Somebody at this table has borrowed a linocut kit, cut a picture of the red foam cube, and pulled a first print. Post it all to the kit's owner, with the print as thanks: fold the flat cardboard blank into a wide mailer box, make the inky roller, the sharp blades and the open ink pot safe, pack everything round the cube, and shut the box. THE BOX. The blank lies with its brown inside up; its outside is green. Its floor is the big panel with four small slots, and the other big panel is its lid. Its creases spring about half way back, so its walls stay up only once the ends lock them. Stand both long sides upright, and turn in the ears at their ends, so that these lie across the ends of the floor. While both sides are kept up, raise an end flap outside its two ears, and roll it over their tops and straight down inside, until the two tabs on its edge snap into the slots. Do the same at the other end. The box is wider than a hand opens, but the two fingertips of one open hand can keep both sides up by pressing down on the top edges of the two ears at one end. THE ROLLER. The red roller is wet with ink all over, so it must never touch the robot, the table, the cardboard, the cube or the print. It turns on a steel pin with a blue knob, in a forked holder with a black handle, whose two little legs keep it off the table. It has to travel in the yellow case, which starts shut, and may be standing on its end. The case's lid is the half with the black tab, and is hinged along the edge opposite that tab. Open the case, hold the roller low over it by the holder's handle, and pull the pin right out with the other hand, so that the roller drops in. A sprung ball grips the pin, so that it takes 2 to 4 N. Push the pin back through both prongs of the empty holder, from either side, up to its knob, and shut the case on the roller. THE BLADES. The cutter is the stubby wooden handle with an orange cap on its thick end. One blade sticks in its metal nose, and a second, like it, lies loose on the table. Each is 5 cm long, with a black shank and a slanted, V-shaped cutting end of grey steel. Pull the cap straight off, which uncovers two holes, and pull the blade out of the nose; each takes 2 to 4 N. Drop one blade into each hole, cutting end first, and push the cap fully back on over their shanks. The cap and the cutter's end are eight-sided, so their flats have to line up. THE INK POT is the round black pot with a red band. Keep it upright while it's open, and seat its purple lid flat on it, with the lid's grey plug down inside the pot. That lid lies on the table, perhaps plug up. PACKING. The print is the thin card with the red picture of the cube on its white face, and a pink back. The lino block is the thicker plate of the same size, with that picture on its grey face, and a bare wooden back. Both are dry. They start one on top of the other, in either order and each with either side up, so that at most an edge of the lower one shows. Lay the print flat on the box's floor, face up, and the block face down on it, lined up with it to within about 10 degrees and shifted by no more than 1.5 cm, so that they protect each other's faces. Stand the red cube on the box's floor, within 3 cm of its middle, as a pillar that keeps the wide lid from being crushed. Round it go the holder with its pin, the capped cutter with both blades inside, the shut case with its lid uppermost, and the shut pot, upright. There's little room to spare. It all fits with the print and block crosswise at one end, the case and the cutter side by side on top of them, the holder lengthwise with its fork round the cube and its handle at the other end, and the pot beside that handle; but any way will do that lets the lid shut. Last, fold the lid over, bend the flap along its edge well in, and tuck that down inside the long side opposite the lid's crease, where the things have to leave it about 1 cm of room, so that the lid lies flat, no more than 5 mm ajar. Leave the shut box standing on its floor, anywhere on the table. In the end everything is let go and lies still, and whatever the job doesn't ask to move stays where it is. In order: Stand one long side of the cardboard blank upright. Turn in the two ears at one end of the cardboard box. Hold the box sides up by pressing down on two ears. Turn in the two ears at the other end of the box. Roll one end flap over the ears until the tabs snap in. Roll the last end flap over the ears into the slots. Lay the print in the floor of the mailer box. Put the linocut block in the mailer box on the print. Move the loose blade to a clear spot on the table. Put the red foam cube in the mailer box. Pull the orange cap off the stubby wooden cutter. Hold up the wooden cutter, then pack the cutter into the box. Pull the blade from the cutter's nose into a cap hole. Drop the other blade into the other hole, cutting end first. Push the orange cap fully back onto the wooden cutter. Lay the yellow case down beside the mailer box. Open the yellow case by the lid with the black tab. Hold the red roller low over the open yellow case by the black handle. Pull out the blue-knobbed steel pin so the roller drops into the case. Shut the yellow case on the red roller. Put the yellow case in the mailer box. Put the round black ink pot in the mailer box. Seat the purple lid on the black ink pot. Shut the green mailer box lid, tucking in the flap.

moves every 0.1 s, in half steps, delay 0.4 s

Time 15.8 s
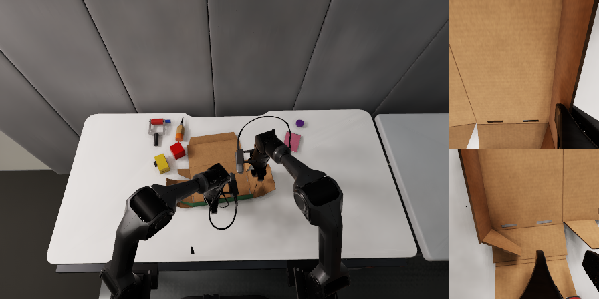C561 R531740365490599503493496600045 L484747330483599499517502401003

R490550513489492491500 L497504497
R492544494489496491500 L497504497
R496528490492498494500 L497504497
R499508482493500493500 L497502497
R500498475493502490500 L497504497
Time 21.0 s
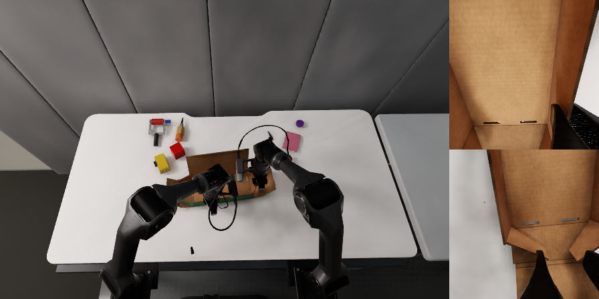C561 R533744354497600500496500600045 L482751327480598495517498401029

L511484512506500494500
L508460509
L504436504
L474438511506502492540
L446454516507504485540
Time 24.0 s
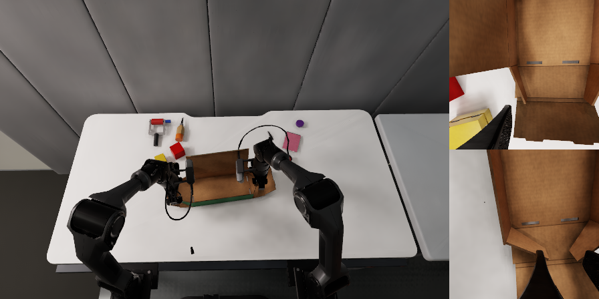C561 R533744354497600500496500600045 L456740340514598514517511402099

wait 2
L500530503
L500560506
L501560504
L500546503
L506522503499502501482
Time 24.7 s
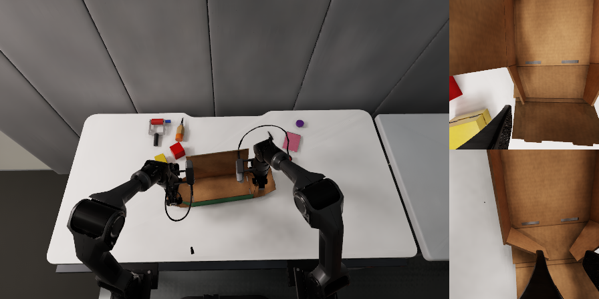C561 R533744354497600500496500600045 L456741340514598514517512402099

L510510502499502501482
L514506503499500501470
L518504505499500501478
L523502506500502500469
L521502505499502501479
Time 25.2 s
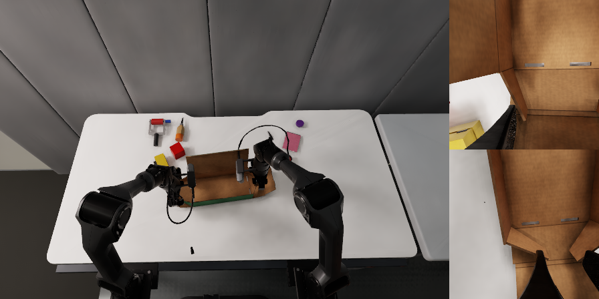C561 R533744354497600500496500600045 L457749340514598514517511402077

L517504500499502501490
L510504499
L501498499499502501511
L496492499499502501511
L473462484497494497506
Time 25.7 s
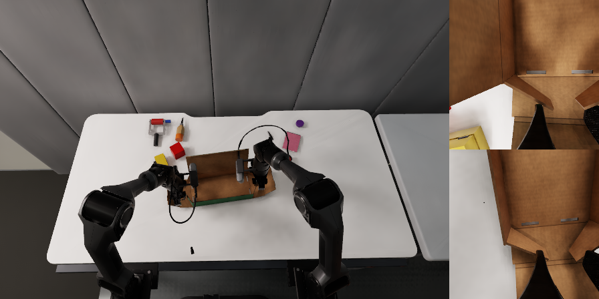C561 R533744354497600500497500600045 L459749341514598514517512402041

L451432469494484494500
L444444471486464483460
L451470478481446474460
L459490487478436469463
L463494491478432466483
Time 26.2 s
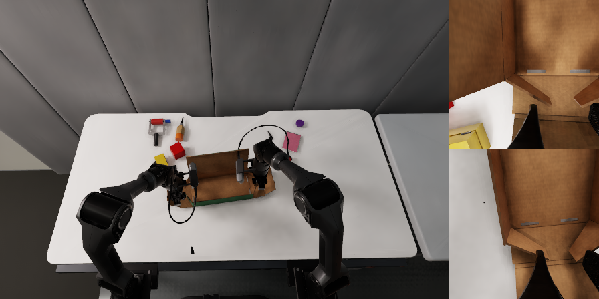C561 R533744354497600500497500600045 L457744340516598516521512403051

L465494492478432466500
L466494491477432464500
L468492492477430464500
L466492494478430463500
L470492495478430463500
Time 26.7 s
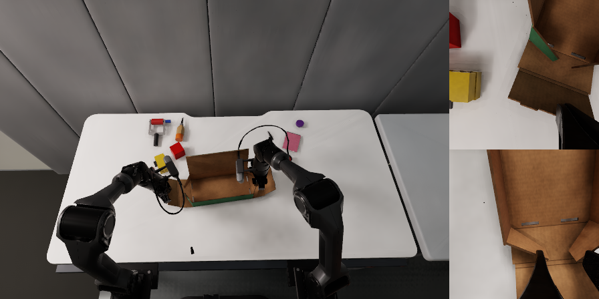C561 R533744354497600500497500600045 L447740337528595514561493421000

L475492497478430463500
L487494496479430461500
L499498496479430461500
L507498496479430461500
L508498500479428461500
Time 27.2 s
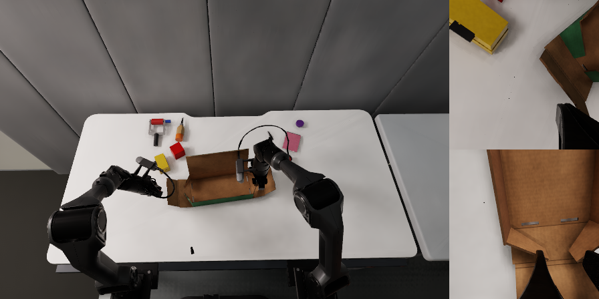C561 R533744354497600500497500600045 L441739337542589520587468462000

L506498503486450474500
L501496504493474487500
L500496503499492496500
hold
hold
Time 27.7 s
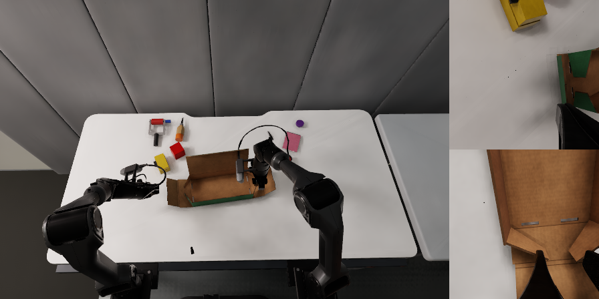C561 R533744354497600500497500600045 L442738337550581531582445512000

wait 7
L511518500
L521536502
L535552505
L545560506
L545534506
L538508505
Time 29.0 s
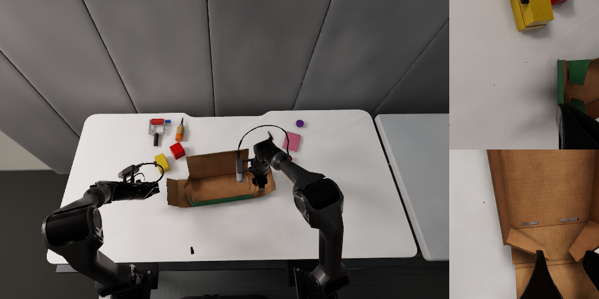C561 R533744354497600500497500600045 L444740338551580532581443515000

L534488503499502501500
L534476503
L532470505
L532466508
L525482503503504503522
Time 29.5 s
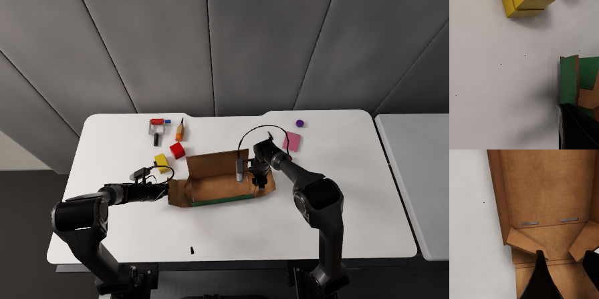C561 R533744354497600500497500600045 L451745338550580532581443515000

L520498498503504503522
L518508499503504503535
L523510500503502503522
L524516502501502501523
L527522502501502501514
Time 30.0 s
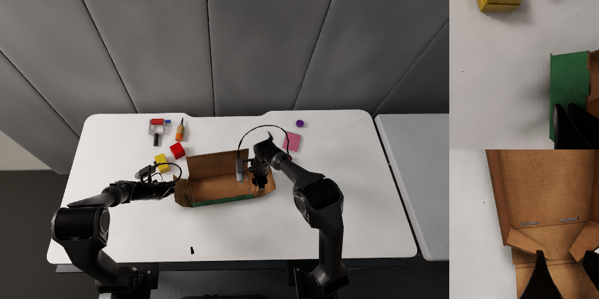C561 R533744354497600500497500600045 L457740338551580531580443516021

L528524500499504501507
L531522501
L531520501
L534514503
L535510508500502511493
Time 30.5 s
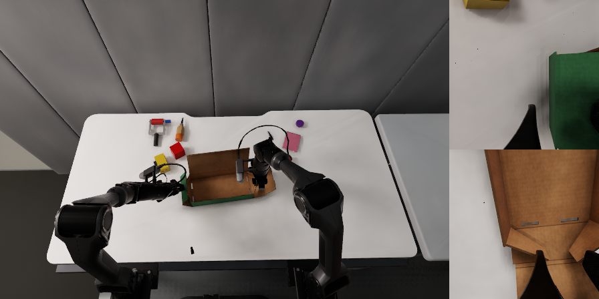C561 R533744354497600500497500600045 L461742339551580533580442515055

L534508509500502520493
L532506510498500530491
L525506509497502537495
L518502510501502530500
L517504509500504528500
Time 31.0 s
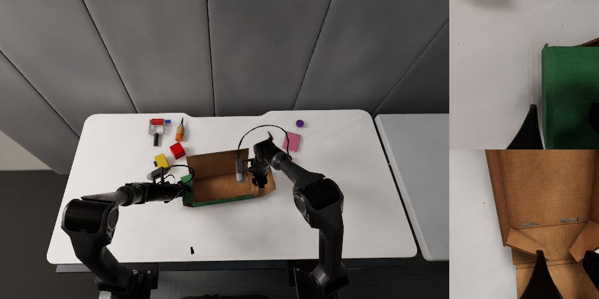C561 R533744354497600500497500600045 L468745339547583531583447517047

L517502512501504524500
L522506512501502527500
L521506513501502524500
L517516509499502531494
L511524509498502535494
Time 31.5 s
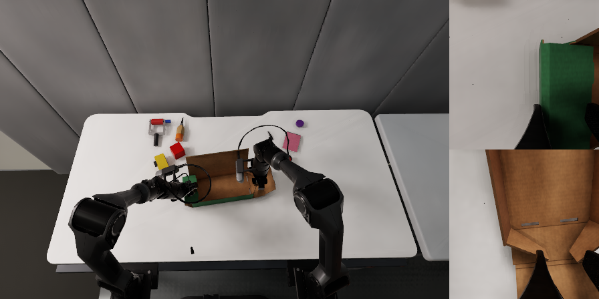C561 R532744354497600500497500600045 L471746339530592527592465517044

L508524509499502531500
L500526506498502530488
L494528503497502531488
L493526501494502534493
L490520498495502524487
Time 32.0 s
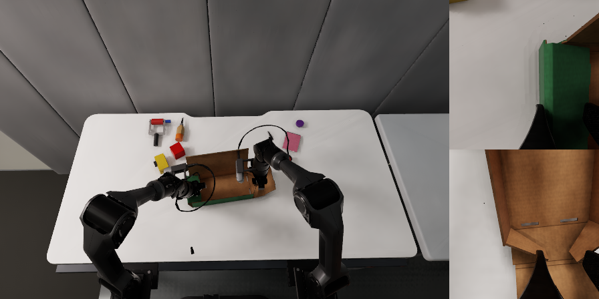C561 R532744354497600500497500600045 L472748340512596526597483517039

L487514498498502516488
L487508498498502507478
L490504498500504506483
L496504499500504503493
L497504500500504503493
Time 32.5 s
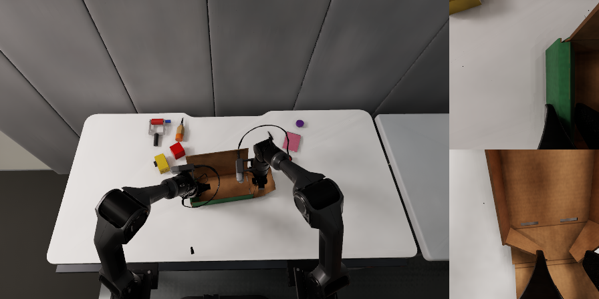C561 R532744354497600500497500600045 L471751340497597524598498517017

L499504501500504500493
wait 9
R507470499499510504500
R516440499497522511500
R531442503493542521460
R541450511492560530460
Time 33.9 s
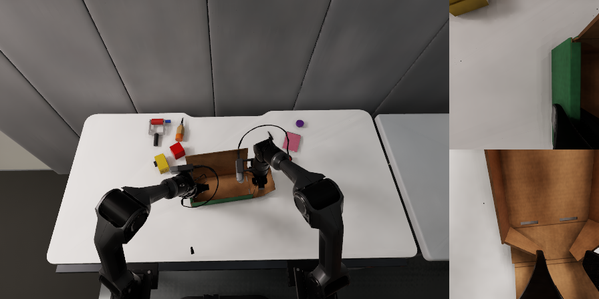C561 R532744354497600500497500600045 L470751340496597524599500517009

R545466515491570534469
R544474513490572535489
R542476515491572537500
R541474519494570537500
R543472522495570535500
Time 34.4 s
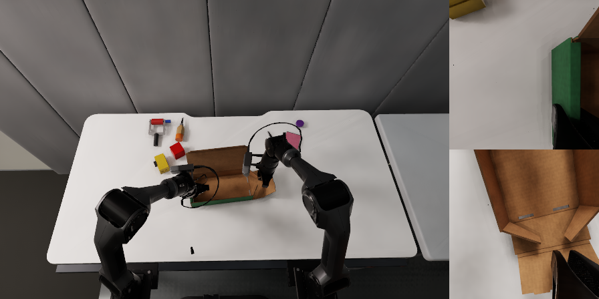C561 R539739353485599495524509597000 L470751340496597524599500515009

R543472525495572532500
R543472525495572532500
R545474523495572532500
R539474523495572532500
R532474525495572532500
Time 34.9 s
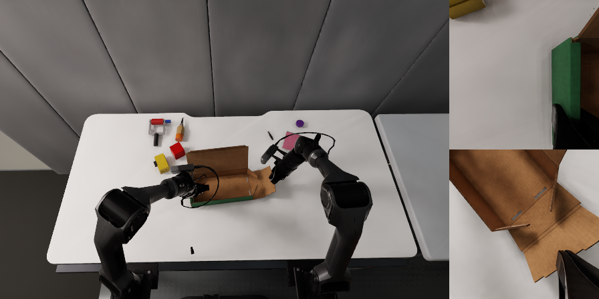C561 R549739353461592497562529573000 L470751340496597524599500515009

R519476523495572532500
R508478523495572532500
R504478521500548523500
R504478521505526511500
R507476521508510503500
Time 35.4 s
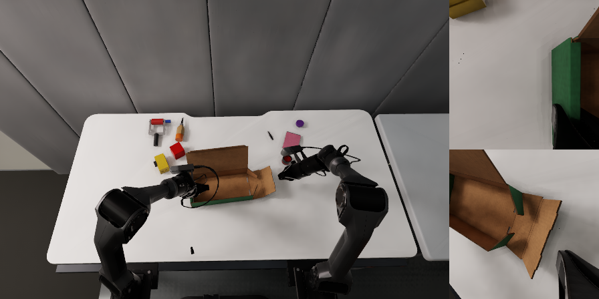C561 R556740353444581515581552526000 L470751340496597524599500515009

R508476517508504500500
R507476516508504500500
R507476516508502500500
R504482513507502499500
R504488510
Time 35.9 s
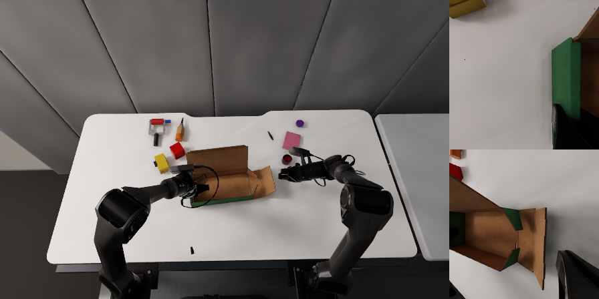C561 R555739354441578522581558512000 L470751340496597524599500515009

R503492509
R503496506
R501498504
hold
hold
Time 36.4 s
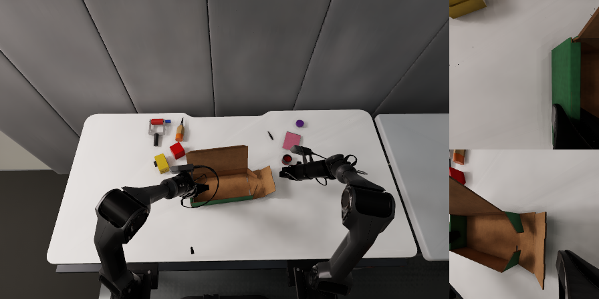C561 R556737356441577525581557513000 L470751340496597524599500515009

hold
hold
hold
R489524494500502500500
R478550491500504500500
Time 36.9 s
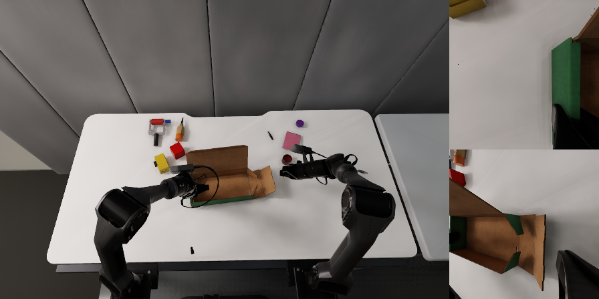C561 R556737356441577525581557513000 L470751340496597524599500515009

R461564485
R445570481
R447538482
R454508484
R461486485
R461474485
R459472484
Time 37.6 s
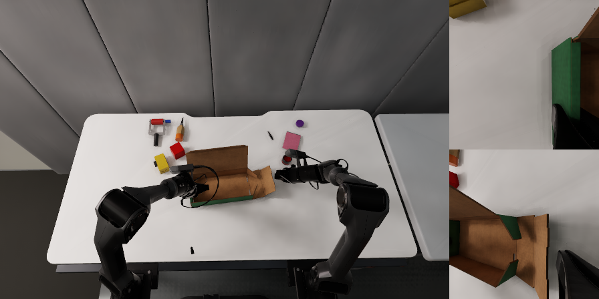C561 R550745356443577528582557512000 L470751340496597524599500515009

R459472481
R469490474496498501522
R479508470496498501522
R479518473496498501534
R473518478497496500522
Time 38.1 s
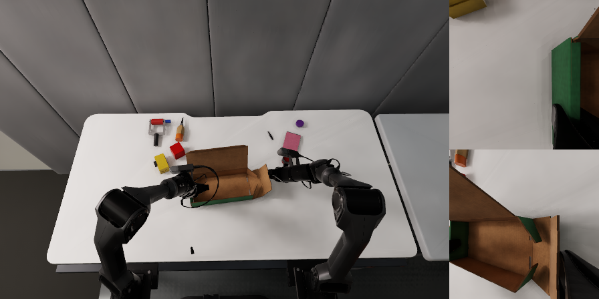C561 R543739355442577529581557512003 L470751340496597524599500515009

R469520483497496500524
R468524484497496500514
R466526482496496501507
R465528481494496500500
R464524480494496500500
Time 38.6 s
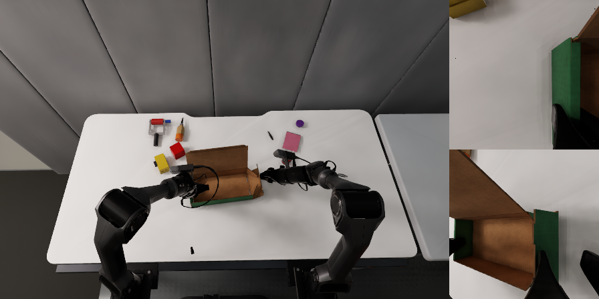C561 R540740353443577529582557511047 L470751340496597524599500515009

R462522481494496500500
R464520480496498493492
R464518480496498484492
R465516481499500473492
R466514482501500463500
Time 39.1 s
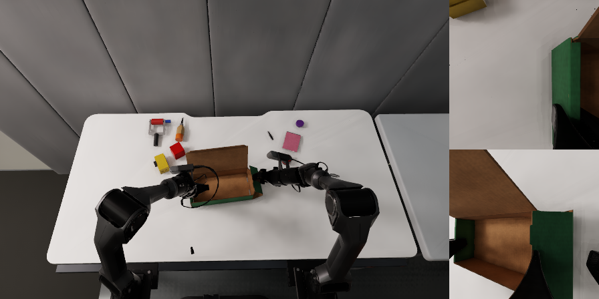C561 R534742353442576529581557512054 L470751340496597524599500515009

R461516482501498458495
R454520481501496455500
R462532478499496456495
R475544477498496458500
R489550474495498466500
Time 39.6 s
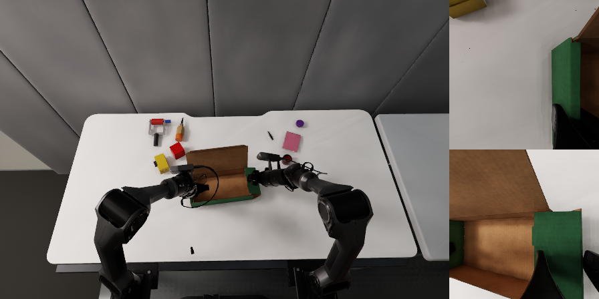C561 R529742353459585533591540511042 L470751340496597524599500516009

R505554476494500465489
R512548478494500465489
R514538483498500463494
R513534482496498473487
R516528485495498483488
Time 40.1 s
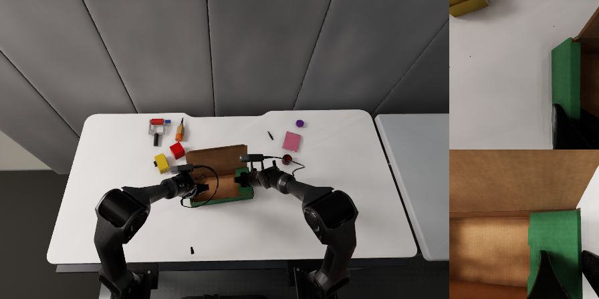C561 R524745352480591535598516513033 L470751340496597524599500517009

R516522485493498490477
R513518485493498493482
R506518483493498496490
R505518485493500496491
R505518485494500497491
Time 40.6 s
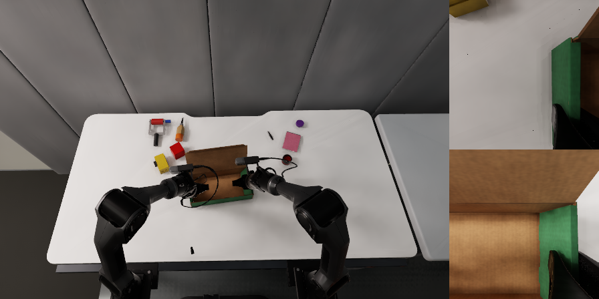C561 R527747352493593536599502514010 L469751340496597524599500517009

R505518485494502497491
R505518485494500497491
R503518483494502497492
R503518483494502497492
R503516486494502497492
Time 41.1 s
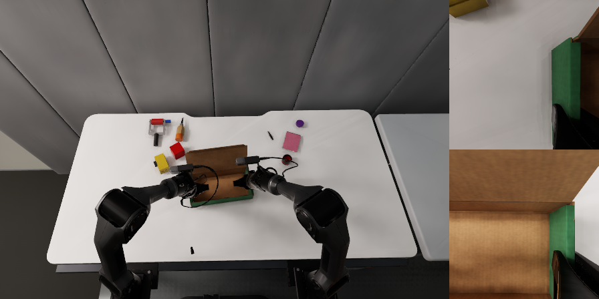C561 R527747352494593536599501515009 L469751340496597524599500516009

R503516486494502497492
R503514486
R503514486
R502514487
R502514487
R502514487
R502512487
R502514487
R503514489
R502514487
R502514487
R502514487
R502514487 L501500499500500500519
R503514489 L501500499500500500519
R503514489 L500498500500500500513
R503514489 L507484510
R503512489 L507482513506500497500
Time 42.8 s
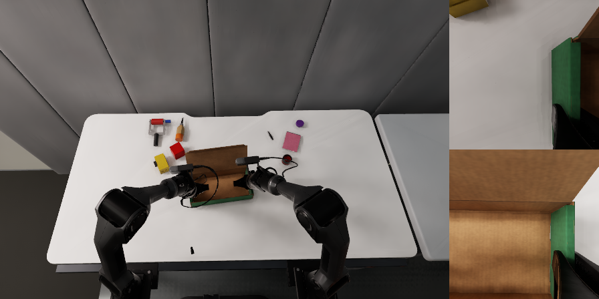C561 R527747352494593536599501514009 L469753339495597523599501516019

R503512489 L510482513506498497500
R503514489 L508442511506498497500
R503514489 L506404509
R503512489 L503386503501502499474
R503514489 L504390499500504500475
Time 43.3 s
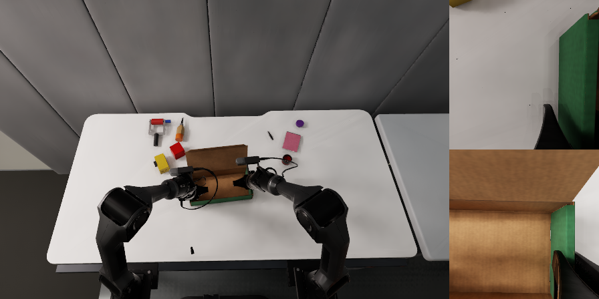C561 R527747352494593536599501513009 L469753338494597522599502516026

R503514489 L510414516507522499488
R503512489 L515432536516540499500
R503514489 L519450554523556498500
R503514489 L523456567528562495500
R503514489 L524458574530564493500
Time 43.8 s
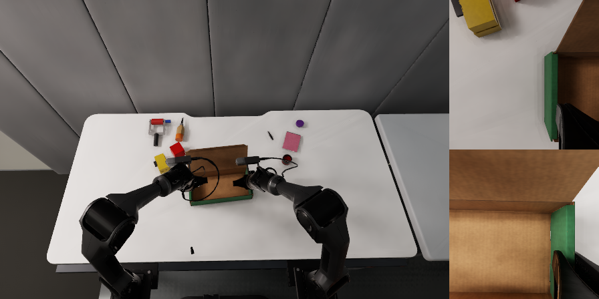C561 R527747352494593536599501513009 L469732342496596527599501511000

R503514489 L526458575531566492500
R503512489 L520470584527552493500
R503514489494498497492 L514488592520540495500
R503514489 L505514595513520496500
R503512489 L500534595506510497500
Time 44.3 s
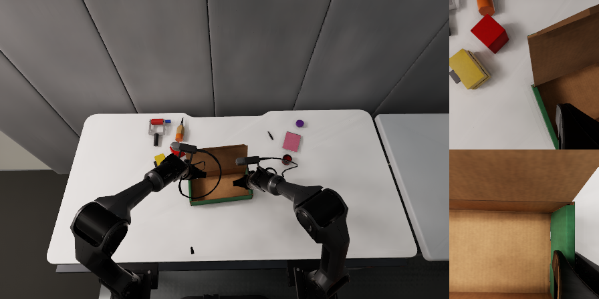C561 R527747352494593536599501513009 L471726353511592539596500472000

R503512489 L499528565
R503514489 L502514537
R502514490497496497492 L504502516
R502512490497496497492 L504500510
R503514489496496496492 L504500510
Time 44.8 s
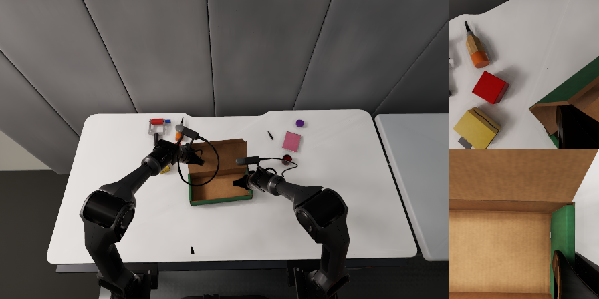C561 R527747352494593536599502513009 L471728370520588542590501456000

R504514487496496496492 L504500510
R503514489496496496492 L504500507
R503514489496496496492 L501500504
R503514489496496496492
R503514489496496496492
